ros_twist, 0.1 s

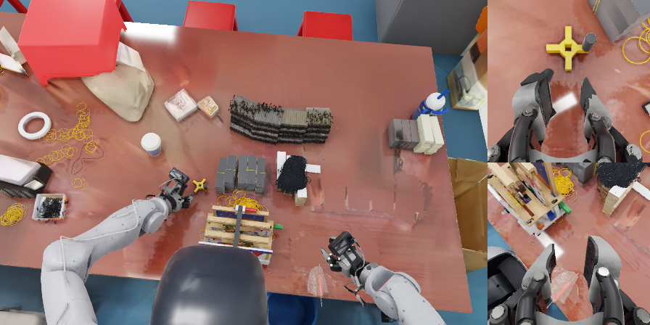R 354 -295 251, 58 61 -53, 71 -70 -3, 34. L 566 183 54, 62 -39 -68, -50 -87 4, 28. Camera 58 -50 1396, 44 2 -90, 8 -100 1

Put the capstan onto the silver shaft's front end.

right_twist: {linear: {x: 0.000, y: 0.000, z: 0.000}, angular: {x: 0.00, y: 0.00, z: 0.00}}
right_gripper: {position: 0.036}
left_twist: {linear: {x: 0.003, y: -0.029, z: -0.015}, angular: {x: 0.15, y: 0.04, z: -0.04}}
left_gripper: {position: 0.029}
